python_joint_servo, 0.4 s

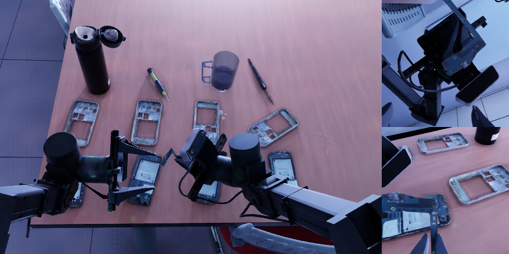R joints 22 98 44 25 -30 -17, 373 -59 91, 49 75 -44, 84 -55 0, 5. L joints -19 116 53 57 78 -140, 327 16 139, -11 -99 0, 84 -9 54, 69. Camera 1 4 868, 51 -10 -86, -10 -99 6
right.servo_j([0.381, 1.705, 0.761, 0.432, -0.525, -0.305])
right.gripper.move(0.005)
left.servo_j([-0.339, 2.016, 0.929, 0.994, 1.359, -2.444])
left.gripper.move(0.069)

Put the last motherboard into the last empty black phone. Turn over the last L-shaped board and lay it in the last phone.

right.servo_j([0.347, 1.751, 0.722, 0.599, -0.660, -0.392])
right.gripper.move(0.000)
left.servo_j([-0.336, 2.019, 0.930, 0.999, 1.342, -2.451])
